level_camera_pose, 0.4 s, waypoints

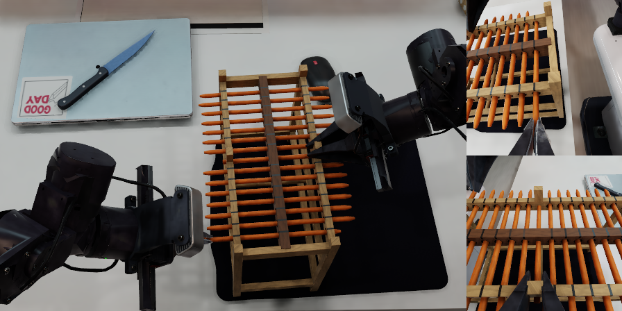R 117 629 367, -86 51 -6, -7 1 100, 12. L -38 640 242, 80 57 16, 7 17 -98, 5. Camera 830, 0 87 49, 100 -1 0
R529657342414551494493501600012 L490660310580557516507517402005

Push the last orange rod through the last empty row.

R529657341414551493494502600000 L495660311582556515506518402000
